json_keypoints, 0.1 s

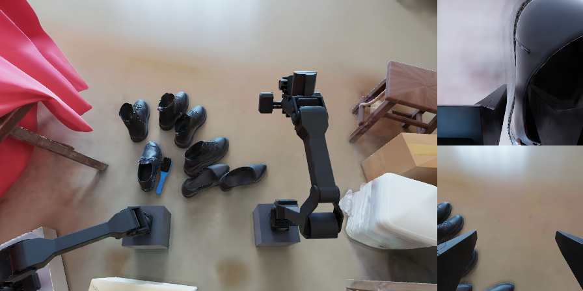R 355 -251 439, 77 0 -64, 0 -100 0, 86. L -209 700 51, 6 12 -99, -48 88 8, 22. Camera -154 -18 1085, 46 -2 -89, -2 -100 1
{"right": {"points": [263.2, -251.1, 515.7, 355.2, -198.3, 438.6, 355.0, -304.1, 438.5]}, "left": {"points": [-216.6, 685.9, 169.8, -219.3, 719.0, 52.5, -199.0, 681.8, 49.3]}}

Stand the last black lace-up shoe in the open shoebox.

{"right": {"points": [263.1, -251.1, 515.7, 355.1, -198.1, 438.7, 355.0, -304.1, 438.6]}, "left": {"points": [-216.6, 685.8, 169.8, -218.7, 718.0, 52.4, -199.3, 682.4, 49.4]}}
